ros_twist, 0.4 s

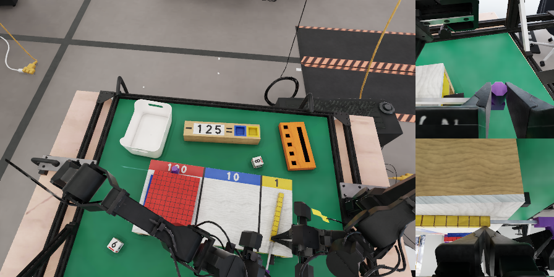R -126 -171 113, 3 79 -61, -100 6 2, 0. L -224 -140 117, -20 -86 -48, -97 22 0, 13. Camera -198 21 824, 45 3 -89, 9 -100 2

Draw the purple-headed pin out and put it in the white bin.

right_twist: {linear: {x: -0.001, y: 0.002, z: 0.001}, angular: {x: 0.00, y: 0.00, z: 0.00}}
right_gripper: {position: 0.000}
left_twist: {linear: {x: -0.052, y: 0.012, z: 0.001}, angular: {x: 0.00, y: 0.00, z: 0.00}}
left_gripper: {position: 0.000}
